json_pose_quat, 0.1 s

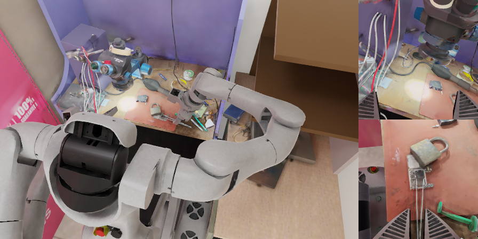R 468 -20 23, 13 35 -93, 99 -15 8, 21. L 344 272 146, 91 3 -41, 17 -94 30, 119. Camera -215 -220 993, 57 16 -80, 26 -96 0
{"right": {"position": [0.468, -0.020, 0.023], "rotation": [0.093, -0.741, -0.644, -0.166], "gripper": 0.021}, "left": {"position": [0.344, 0.272, 0.146], "rotation": [0.081, 0.825, 0.154, 0.538], "gripper": 0.119}}

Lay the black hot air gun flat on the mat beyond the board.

{"right": {"position": [0.487, -0.013, 0.056], "rotation": [0.082, -0.744, -0.636, -0.189], "gripper": 0.031}}
